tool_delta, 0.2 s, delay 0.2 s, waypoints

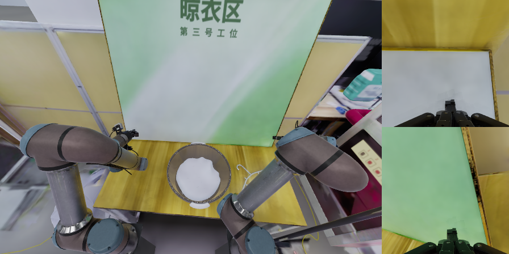R 624 823 686, -53 60 60, 84 44 30, 0. L -399 817 727, 4 51 86, -100 0 5, 0. Camera 942, 2 72 69, 100 -2 0

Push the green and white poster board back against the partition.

R513485522485510520501 L490500526500499500501
